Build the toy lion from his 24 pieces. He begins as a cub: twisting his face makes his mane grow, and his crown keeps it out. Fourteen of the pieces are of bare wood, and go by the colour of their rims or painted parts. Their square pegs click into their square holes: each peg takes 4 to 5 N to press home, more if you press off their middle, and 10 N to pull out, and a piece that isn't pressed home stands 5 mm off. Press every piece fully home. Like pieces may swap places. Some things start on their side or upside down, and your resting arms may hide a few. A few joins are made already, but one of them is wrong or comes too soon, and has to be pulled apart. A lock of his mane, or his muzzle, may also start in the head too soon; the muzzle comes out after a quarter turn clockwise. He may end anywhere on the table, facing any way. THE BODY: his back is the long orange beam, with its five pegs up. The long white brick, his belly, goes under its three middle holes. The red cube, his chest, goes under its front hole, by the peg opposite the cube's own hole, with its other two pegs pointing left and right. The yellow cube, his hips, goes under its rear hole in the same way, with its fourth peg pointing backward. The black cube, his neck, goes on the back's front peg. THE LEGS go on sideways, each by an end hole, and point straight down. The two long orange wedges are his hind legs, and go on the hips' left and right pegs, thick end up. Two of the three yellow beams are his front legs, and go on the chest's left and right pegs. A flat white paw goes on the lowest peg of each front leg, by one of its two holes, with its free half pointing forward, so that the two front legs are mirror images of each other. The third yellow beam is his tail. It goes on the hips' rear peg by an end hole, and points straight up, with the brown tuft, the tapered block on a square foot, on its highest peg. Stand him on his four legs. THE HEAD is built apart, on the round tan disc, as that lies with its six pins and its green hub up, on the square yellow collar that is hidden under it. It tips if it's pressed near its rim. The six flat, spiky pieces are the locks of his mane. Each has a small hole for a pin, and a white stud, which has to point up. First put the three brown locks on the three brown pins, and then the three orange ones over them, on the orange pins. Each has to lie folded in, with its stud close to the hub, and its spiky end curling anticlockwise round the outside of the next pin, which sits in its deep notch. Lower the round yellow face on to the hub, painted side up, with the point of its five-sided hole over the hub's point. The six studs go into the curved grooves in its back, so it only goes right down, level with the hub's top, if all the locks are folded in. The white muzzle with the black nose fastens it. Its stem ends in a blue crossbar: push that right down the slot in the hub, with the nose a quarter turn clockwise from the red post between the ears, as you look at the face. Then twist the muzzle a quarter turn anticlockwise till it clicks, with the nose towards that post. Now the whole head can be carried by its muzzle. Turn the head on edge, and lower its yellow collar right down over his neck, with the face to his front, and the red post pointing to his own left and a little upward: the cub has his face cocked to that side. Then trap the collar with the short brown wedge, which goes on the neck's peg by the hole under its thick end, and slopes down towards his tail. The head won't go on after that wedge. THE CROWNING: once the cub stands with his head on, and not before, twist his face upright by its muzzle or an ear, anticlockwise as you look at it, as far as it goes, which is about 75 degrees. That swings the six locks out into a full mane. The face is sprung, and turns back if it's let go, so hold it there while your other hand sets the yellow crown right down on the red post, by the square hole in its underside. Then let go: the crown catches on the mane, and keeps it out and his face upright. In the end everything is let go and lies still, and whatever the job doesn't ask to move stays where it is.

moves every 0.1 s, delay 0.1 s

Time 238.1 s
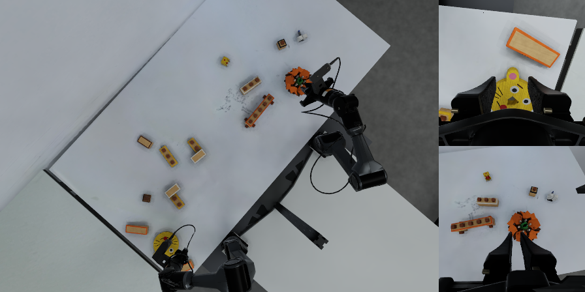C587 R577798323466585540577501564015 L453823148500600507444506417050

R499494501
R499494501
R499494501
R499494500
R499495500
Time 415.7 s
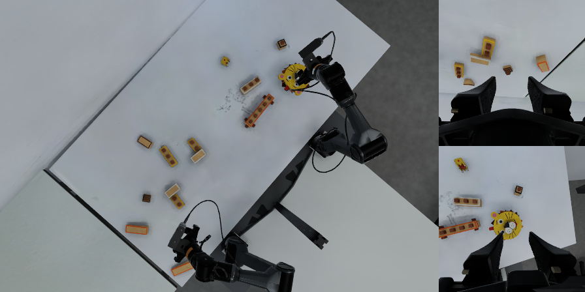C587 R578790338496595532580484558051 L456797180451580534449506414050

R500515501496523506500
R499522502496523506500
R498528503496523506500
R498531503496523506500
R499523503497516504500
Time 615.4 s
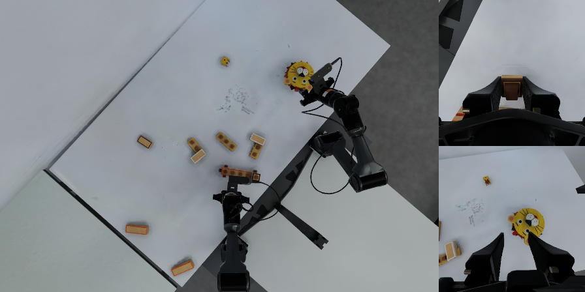C587 R577796323465583543578500562047 L507829214506600501400506507031

L505514493500507501490
L504512494500506501490
L503510495500505501490
L502510496500504501490
L501511497500503501490
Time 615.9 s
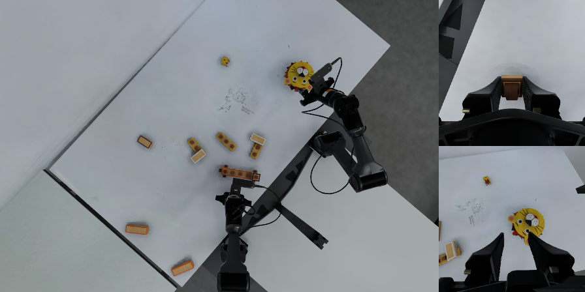C587 R577796323465583543578500562047 L509833212507600502401506514031

L501512497499503502490
L500513497499503502490
L500511497499502501490
L500508497
L500506497
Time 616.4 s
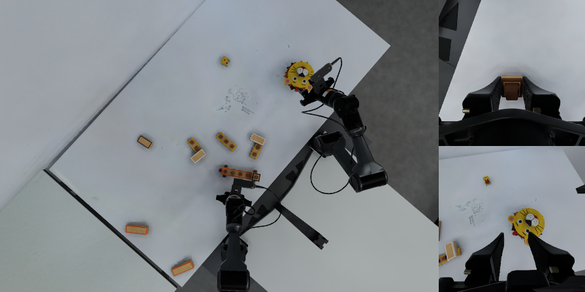C587 R577796323465583543578500562047 L510835212506600503401506515031

L499505496
L499505496
L499505496
L499505496
L499505496
L499505496
L499504497
L500503498
hold
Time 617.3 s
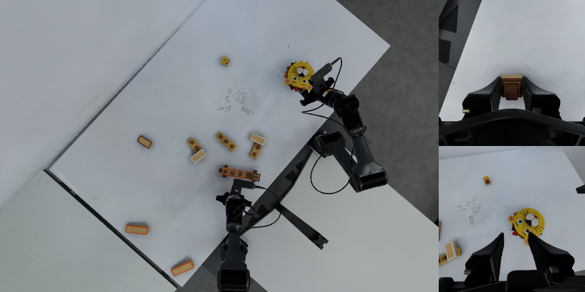C587 R577796323465583543578500562047 L510836211506600502401506516031

hold
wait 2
R489495499499493499500 L500500500499501501526
R477491498499486498500 L500500500499501501526
R468486496499481497500 L500485501500500500521
R466488495499479496500 L500469503
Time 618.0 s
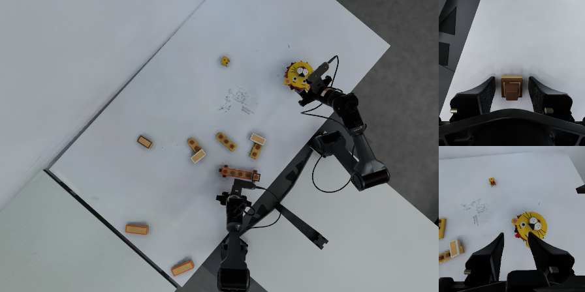C587 R572793323461583540572500569047 L509837211505600501402505517053

R477492496499485496500 L500469503
R478494495500485496500 L499465501501498500500
R475494493499484496500 L498461499501496499500
R477493494500486497500 L498463499501496499500
R473492491500484496500 L491468499502492499500
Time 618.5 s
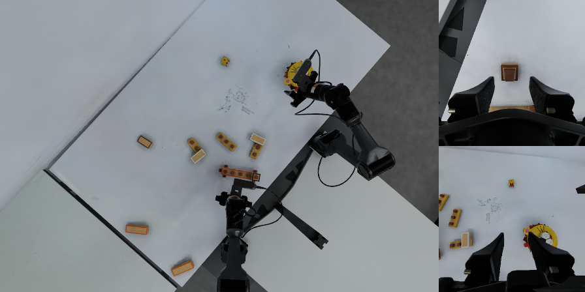C587 R561790320456585528554500584047 L509825212505600503401504516055

R469492488500481496500 L484472500503487498500
R464491485500478495500 L475476501504482498500
R463492483501478495500 L471481502506479498500
R476495487501485496500 L480487501505485498500
R477496485501485497500 L480488500505484498500
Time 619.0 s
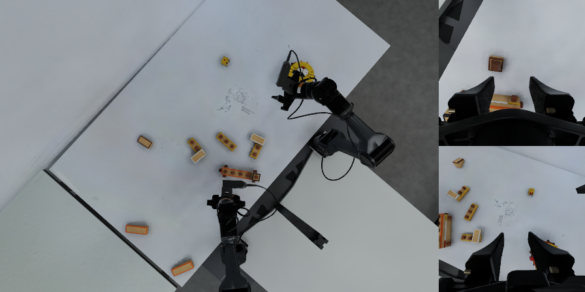C587 R547786314453587516529498596047 L500816212504600507400504499055

R474495483501483496500 L477488499506483499500
R478496486501486497500 L480489499505485499500
R477497483501485497500 L479488498506484499500
R474496479501484496500 L476487497506483500500
R478497482501486497500 L480488498506485500500
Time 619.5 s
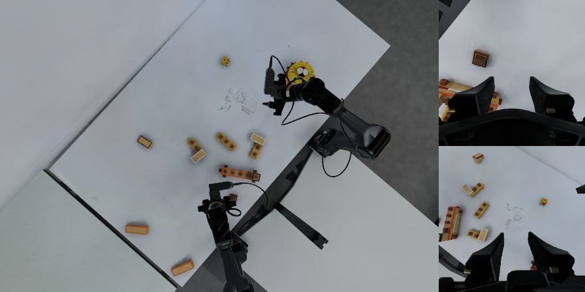C587 R537783307454588507509497600047 L491814210501599512402504479055

R478498479502485497500 L479488497506485500500
R476498476502484497500 L476487495507483501500
R479498478502486497500 L479487496507485501500
R479502476502485497500 L478486495508484501500
R478506473502484496500 L476486494508483502500
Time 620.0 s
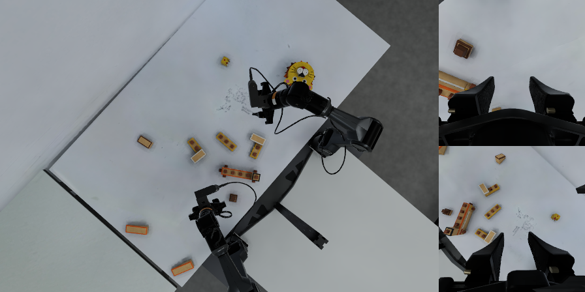C587 R527782297455589498487496599047 L482812205497599516408504460055

R481506476502485496500 L478487495507485502500
R481510475502486496500 L479486493507485502500
R480513472502485497500 L478485491507484503500
R481513473502486497500 L479486491507485503500
R482515472502485497500 L479486490507484503500
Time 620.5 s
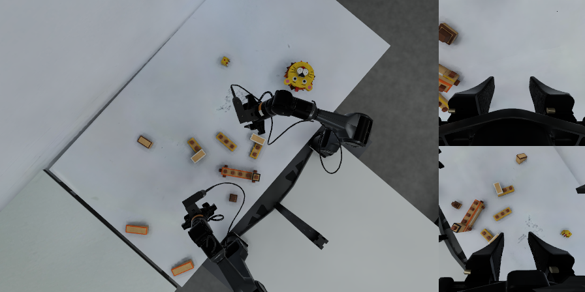C587 R519786285461591490466496594047 L473809200490597520418504443055

R481515470502485498500 L478485489507484503500
R483515471502485498500 L479485489507484504500
R483515469502485499500 L480485488507485504500
R484515467503485499500 L481485486507484505500
R485515466502486499500 L481485485507485505500
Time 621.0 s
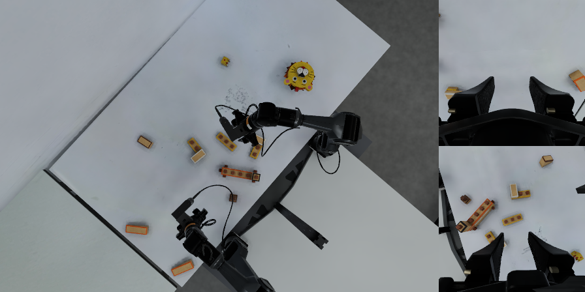C587 R513792272468593483447497585047 L465806193482596522431504428055

R487516465502486499500 L482484485506485505500
R488517465503485499500 L482484483506485505500
R489516464503485499500 L483484483506485505500
R491517464503485499500 L484484482506485506500
R492517463503485499500 L485484482505485506500
